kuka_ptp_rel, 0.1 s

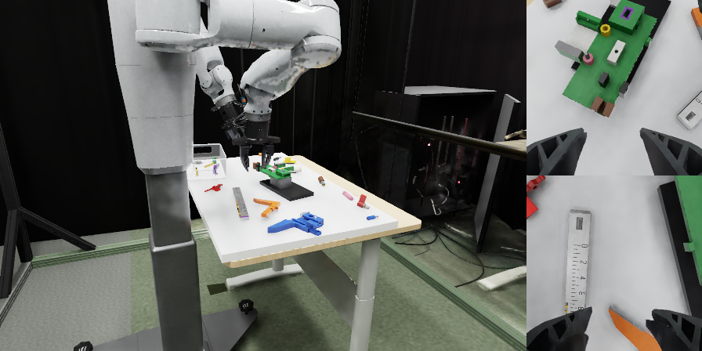R joints -3 -82 -23 -103 104 59 -21, 262 86 103, -1 10 -100, 100 -8 -2, 46. L joints -62 -39 114 -129 -76 -3 0, 287 261 133, 32 -35 -88, -79 -61 -5, 41. Camera -75 -883 422, 33 89 -32, 94 -35 0

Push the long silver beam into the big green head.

R: PTP_REL {A1 0.73, A2 -2.19, A3 -3.24, A4 -0.73, A5 2.91, A6 -4.49, A7 -2.40}
R: GRIP(44.3)
